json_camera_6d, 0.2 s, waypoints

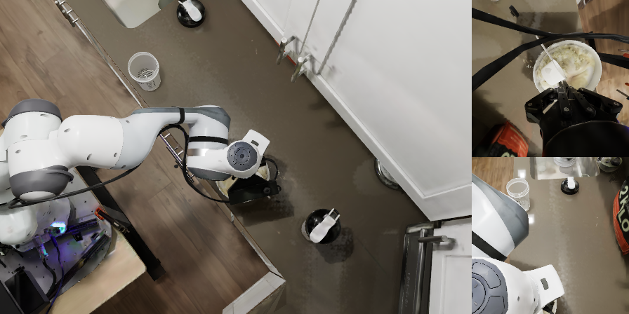R 24 34 1490, 3 11 99, -97 23 0, 8. Camera 1548, 1 -19 -98
{"arm": {"position": [0.024, 0.034, 1.490], "rotation": [0.230, 0.967, -0.111, -0.973, 0.231, 0.003], "gripper": 0.008}}

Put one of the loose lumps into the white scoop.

{"arm": {"position": [0.006, 0.046, 1.457], "rotation": [0.029, 0.999, 0.022, -0.998, 0.028, 0.060], "gripper": 0.000}}
